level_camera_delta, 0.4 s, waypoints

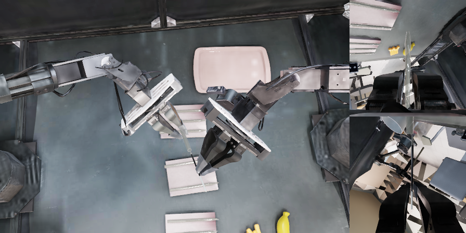R 42 631 114, -66 44 -61, 73 56 -39, 2. L 5 726 209, 66 60 -45, 73 -38 57, 7. Camera 937, -1 95 32, 100 1 0

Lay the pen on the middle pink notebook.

R499501505500500501498 L500500500500500500493
